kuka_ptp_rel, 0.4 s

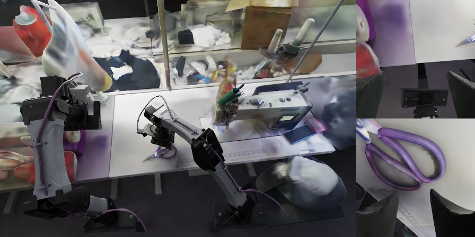R joints 44 141 128 -78 -4 -32, 323 24 42, -7 4 -100, 97 -24 -8, 44. L joints 12 86 110 -86 6 9, 280 326 306, 48 0 -88, 2 -100 1, 87. Camera -89 -13 901, 56 -1 -83, -2 -100 -1

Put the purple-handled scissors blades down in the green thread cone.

R: PTP_REL {A1 -3.40, A2 -1.77, A3 -3.26, A4 1.54, A5 -0.20, A6 42.73}
R: GRIP(43.6)
